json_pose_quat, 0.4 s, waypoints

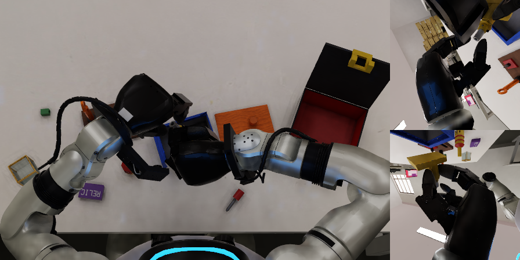R 263 6 105, 79 35 -51, -54 79 -30, 11, tips 6 76 128, 5 95 125, -40 44 61. L 282 32 142, 11 -27 -96, -52 80 -29, 20, tips -2 -73 130, -2 -97 132, -41 -42 56. Camera 0 -15 874, 34 0 -94, -2 -100 -1
{"right": {"position": [0.263, 0.006, 0.105], "rotation": [0.495, -0.327, 0.805, 0.016], "gripper": 0.011, "thumb": [0.006, 0.076, 0.128], "index": [0.005, 0.095, 0.125], "middle": [-0.040, 0.044, 0.061]}, "left": {"position": [0.282, 0.032, 0.142], "rotation": [0.017, -0.275, 0.950, -0.149], "gripper": 0.020, "thumb": [-0.002, -0.073, 0.130], "index": [-0.002, -0.097, 0.132], "middle": [-0.041, -0.042, 0.056]}}

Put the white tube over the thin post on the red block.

{"right": {"position": [0.262, 0.006, 0.104], "rotation": [0.495, -0.327, 0.805, 0.015], "gripper": 0.000, "index": [0.005, 0.096, 0.125]}, "left": {"position": [0.282, 0.030, 0.130], "rotation": [0.015, -0.275, 0.950, -0.147], "gripper": 0.000, "thumb": [-0.002, -0.075, 0.129], "index": [-0.002, -0.096, 0.131]}}
